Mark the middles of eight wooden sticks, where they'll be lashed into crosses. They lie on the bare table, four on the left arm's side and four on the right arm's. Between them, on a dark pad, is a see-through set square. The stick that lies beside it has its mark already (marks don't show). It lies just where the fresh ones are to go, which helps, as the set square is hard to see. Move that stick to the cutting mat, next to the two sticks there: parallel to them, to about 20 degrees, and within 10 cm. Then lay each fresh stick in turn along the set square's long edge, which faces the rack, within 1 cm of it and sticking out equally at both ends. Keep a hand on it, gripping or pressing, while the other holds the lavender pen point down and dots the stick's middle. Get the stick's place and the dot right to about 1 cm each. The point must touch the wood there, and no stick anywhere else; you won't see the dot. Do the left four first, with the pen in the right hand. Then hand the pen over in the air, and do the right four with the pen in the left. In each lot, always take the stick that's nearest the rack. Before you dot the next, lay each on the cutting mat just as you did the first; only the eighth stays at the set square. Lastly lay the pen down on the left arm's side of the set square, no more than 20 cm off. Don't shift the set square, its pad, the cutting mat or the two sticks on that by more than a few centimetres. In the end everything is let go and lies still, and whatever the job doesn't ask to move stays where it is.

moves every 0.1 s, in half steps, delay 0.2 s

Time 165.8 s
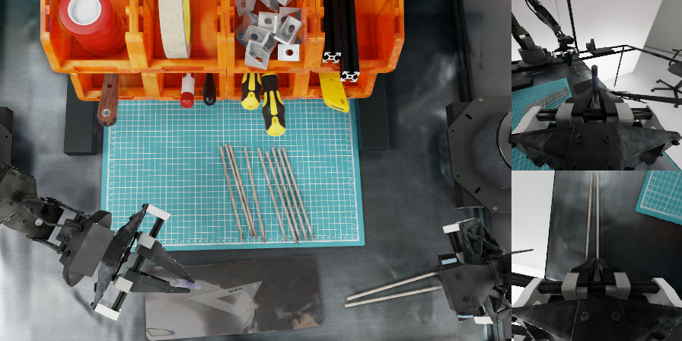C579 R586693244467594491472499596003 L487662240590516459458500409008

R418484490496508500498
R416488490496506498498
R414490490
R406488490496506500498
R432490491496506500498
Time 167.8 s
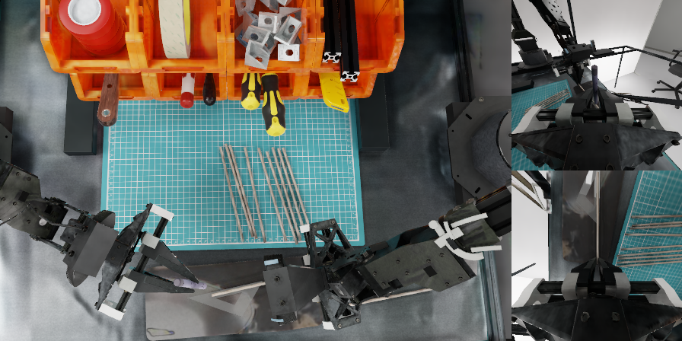C579 R530690244475597495477499597003 L489661240590515459458501409008

R426488501496506504498 L526514499500496502494
R442498497496504504498 L526512499
R460494498496502506498 L518510499
R470494499498502506498 L510512500
R476496499496502506498 L506514500
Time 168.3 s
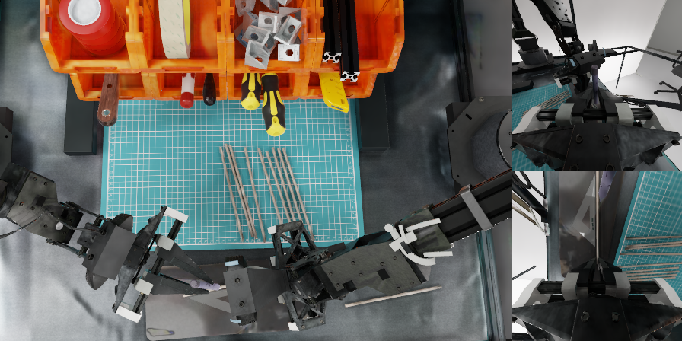C579 R519692243476597495478499598003 L494662240590515460460500408008

R478492499496502506498 L504520500
R480486499496502508498 L502522500
R480480499496502508498 L502522500
R480480499496502506498 L502522500
R484482501498502506498 L502518500
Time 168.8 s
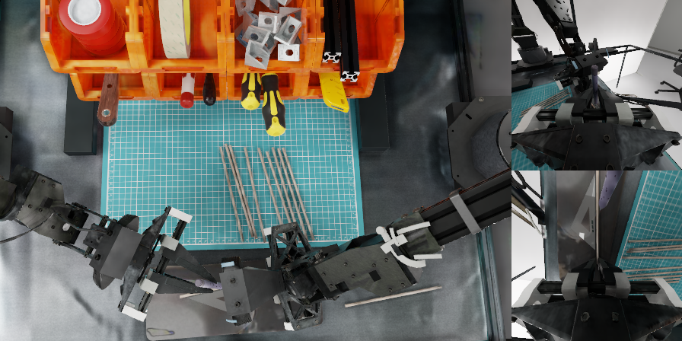C579 R518694243476597495478500598003 L494665240591516461460500408008

R482480501498502506498 L502516500
R484480499498500506498 L502518500
R486482497 L500516500
R492486498 L502512500
R494488498 L502508500
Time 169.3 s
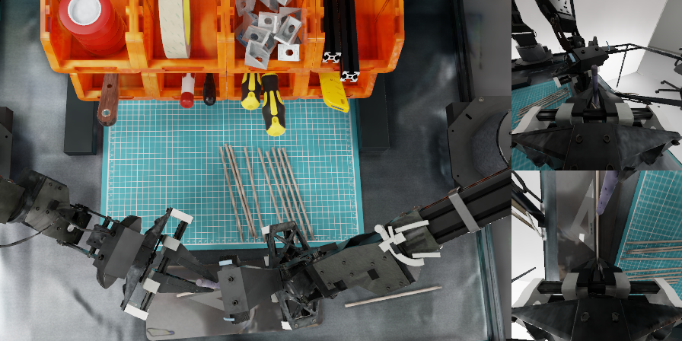C579 R517694243475597495479500598003 L494668240591516461460500408008

R496490496 L502506500
R498494498 L500506500
L500504500
hold
hold
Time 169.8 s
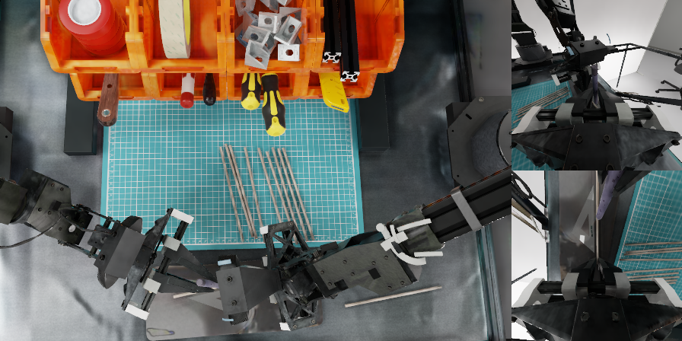C579 R516692243474596494479500598003 L495669240591516461460500408008

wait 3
R500506500500502500498 L500506500
R500510500 L500512500
R500512500 L500512500
R504518500 L500510500
R504522502 L500512500
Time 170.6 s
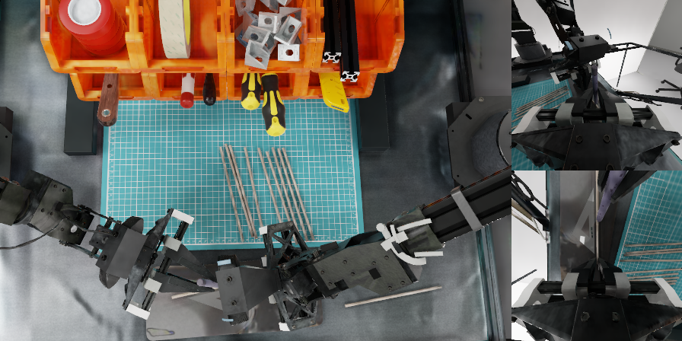C579 R515692243473596494479500598003 L495670240591516461460500408008

R506524502 L498514500
R506522504 L498512502
R508520504 L498508500
R508518502 L498506500
R506516504 L498506500
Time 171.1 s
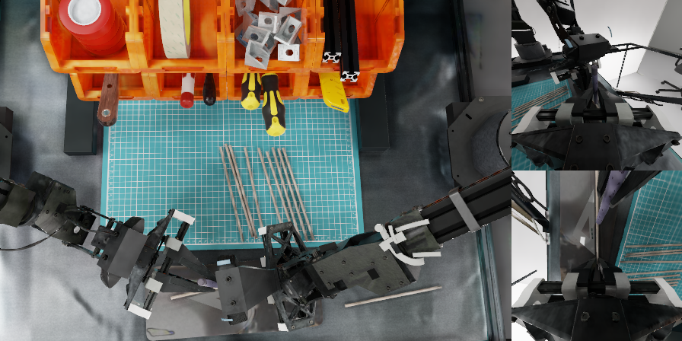C579 R515693243472596493479501598003 L495671240591515461460500408008

R506516504 L498506500
R508516502 L498504500
R508512504
R506510502
R504504502
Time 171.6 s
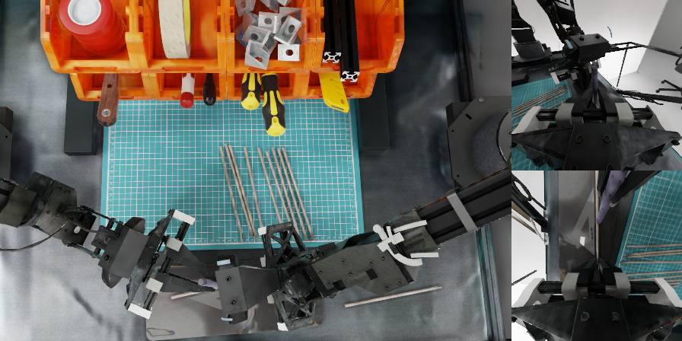C579 R515694243472596494479500598003 L495672240591516461460500408008

R502504500
R502500500
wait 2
L500502500
L500504500
L500508500
L500512500
L500512500
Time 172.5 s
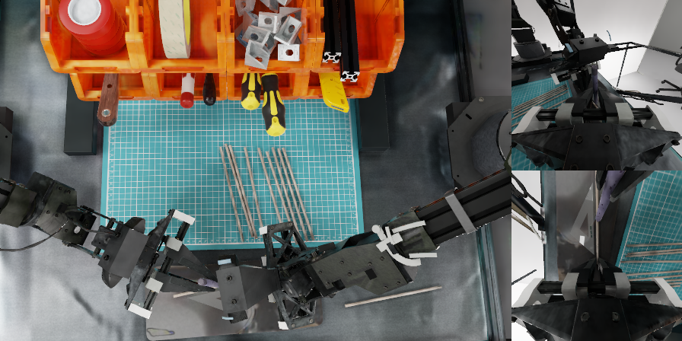C579 R515695243473596494479500598003 L495672240591516461460500408008

L500512500
L500508500
L500506500
L500506500
L500506500
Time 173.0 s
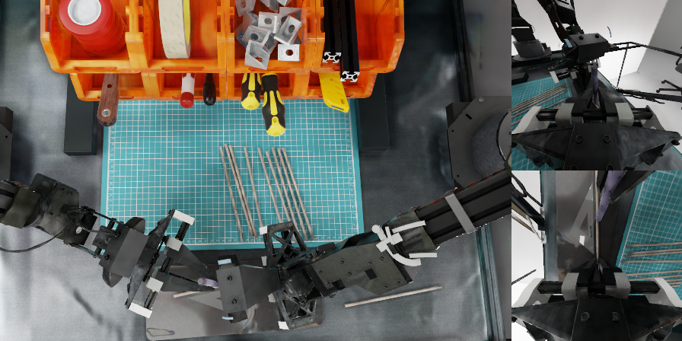C579 R516695243473596494479500598003 L495674240591515461460500408008

L500506500
L500506498
L500506500
L500506498
L500506500
hold
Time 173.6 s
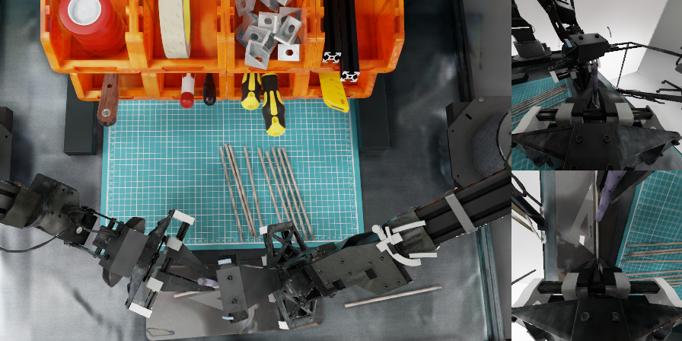C579 R516695243473596494479500598003 L495674240591515461460500408008

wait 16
L498482500
L498460500
R500498500 L482438501
R498494500 L466416500498504496494
R500494500 L464420498498504494494
R500474500498504500498 L458438496498506494494
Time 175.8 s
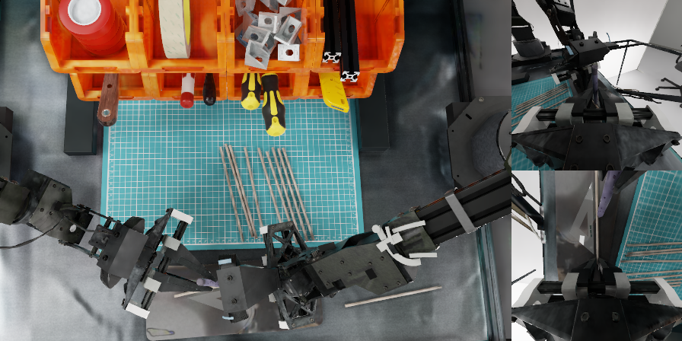C579 R516695243473596494479500598003 L494672240590519461460500408008

R500454500 L450454496498506494494
R504456504500514500498 L468470496498504494494
R508468508500524500498 L490482500
R513484515500534502498 L506488502498498496494
R521492515500540502498 L510490502498498496494
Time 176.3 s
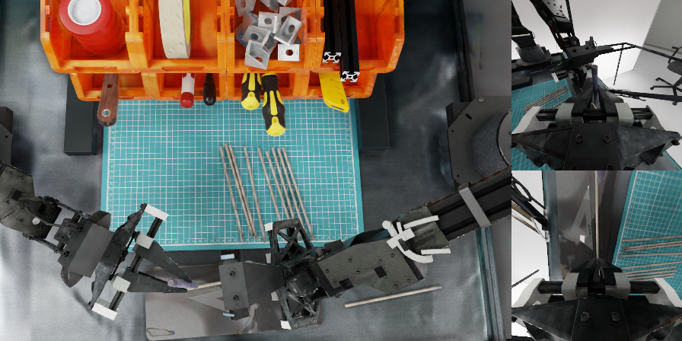C579 R517690244474596496485500599003 L486662240589518458457500410008

R527498519502542500498 L508490502
R529498519502540500498 L508488502498498494494
R531500519502540498498 L508484502496498494494
R531502521502542498498 L508484502496498494494
R531502521502542500498 L508482502496498494494
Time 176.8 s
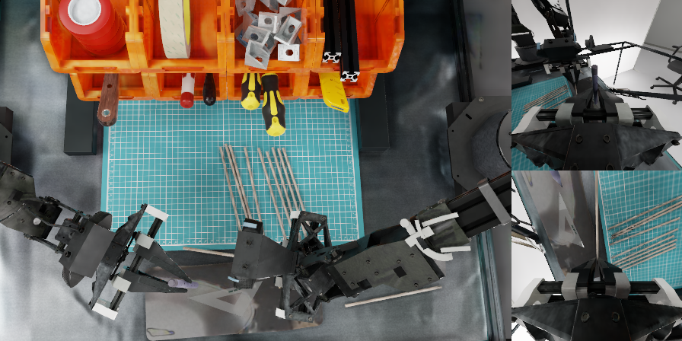C579 R521688249473596504519501598003 L486663240589519458457500410008

R531502521502542500498 L508482502498498494494
R531500519502542498498 L508486502
R531502521504542498498 L504488500
R531502523504542498498 L502490500
R533504524504542498498 L502494500
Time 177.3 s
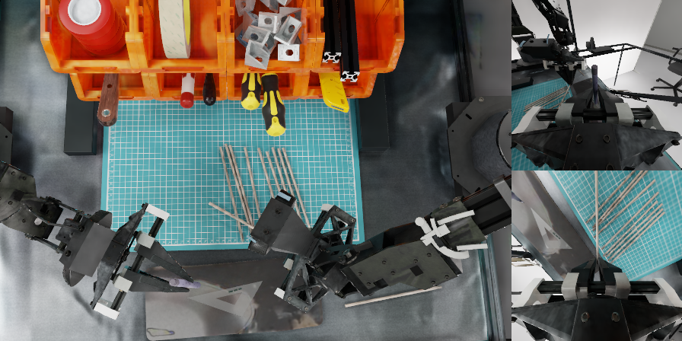C579 R526687253475596512549502587003 L486662240589518458458500409008

R533504524502542498498 L502494500
R533504522502542498498 L500494498
R533504522502542498498
R533504524504542496498
R533504524504542496498
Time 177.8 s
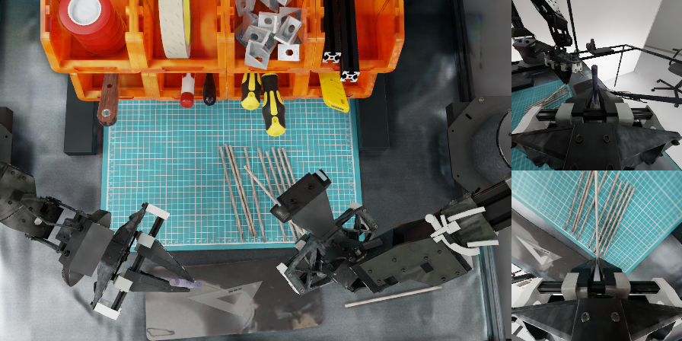C579 R532687258481596520579503561003 L487661240590516459458501409008

R533504526504544496498
R529508523502536496498
R525510519502528496498
R519526515502516496498
R515540515504508496498
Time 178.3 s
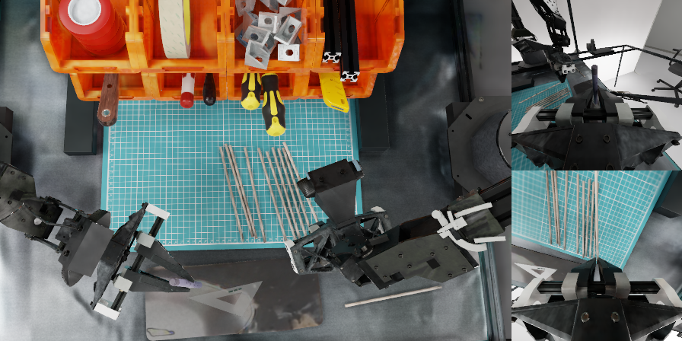C579 R537687261488596525594503534003 L487661240590516459458501409008

R509546512504504496498
R511546513504502494498
R510534510504500494514
R509524512504500494508
R509506512504500494500
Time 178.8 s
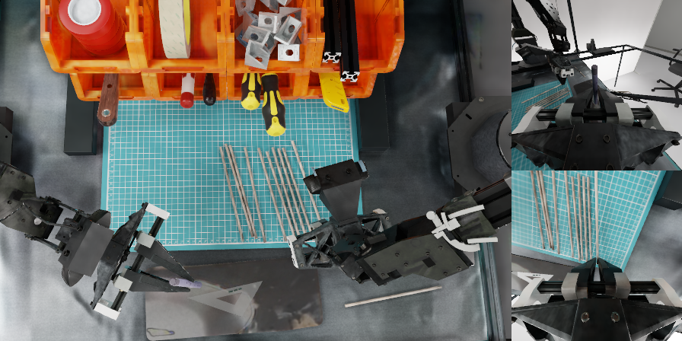C579 R538691262489596525595503530004 L487661240590517459458501409008

R509494512504502494500
R514480509504498496500
R514470505504492496500
R528482495504480498500
R545496486504468498500
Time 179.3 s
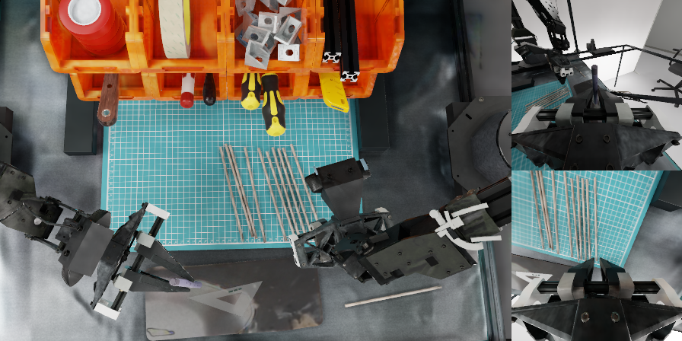C579 R539689262489596525595503530011 L487661240590517459458501409008

R555506477504458498500
R559508473504452498500
R559510475506452498500
R559510475506452500500
R559510477506452500500
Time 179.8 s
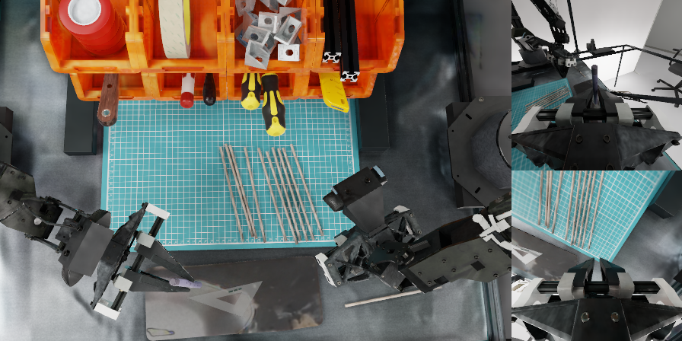C579 R548687258482596522584503554011 L487661240590516459458501409008

R559510477506450500500
R559510477506450500500
R559512479506452498500
R559512479506452498500
R559512479506452500500
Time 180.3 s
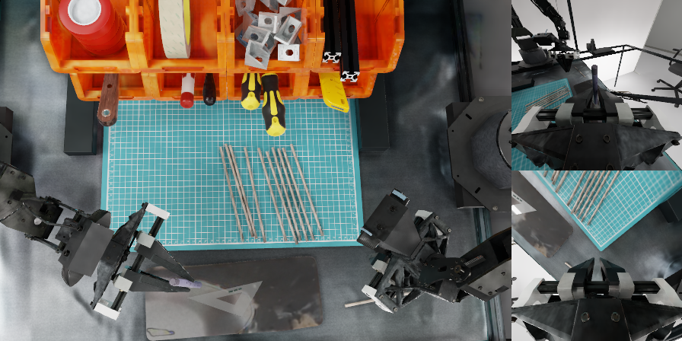C579 R560687252472595515559505580011 L487661240590516459458501409008

R559512477508452500500
R559512477508450500500
R559512479508450500500
R559514481508452500500
R559514481508452500500
